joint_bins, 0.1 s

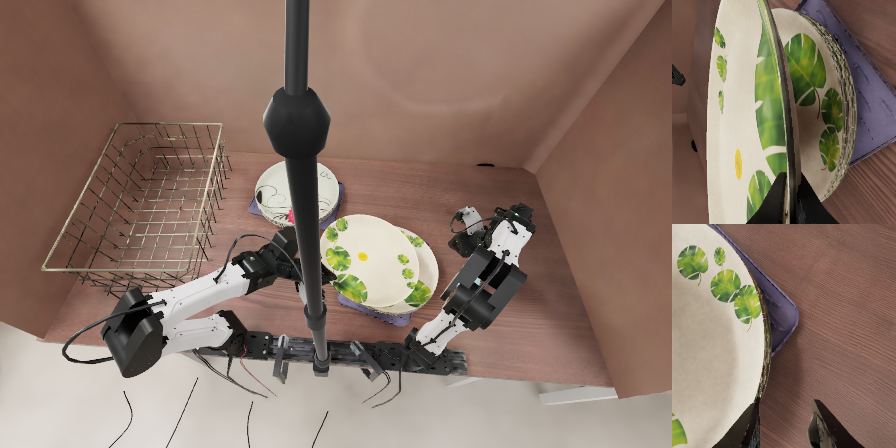R joints -36 96 72 -58 -31 -61, 318 -370 139, 40 34 -85, 47 -88 -13, 21. L joints -44 61 34 -16 30 100, 165 -14 162, 15 -80 -59, -34 52 -79, 4. Camera -180 -30 964, 54 2 -84, 8 -100 2

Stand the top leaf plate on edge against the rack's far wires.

128 128 128 128 128 128 52 128 128 128 128 128 128 0
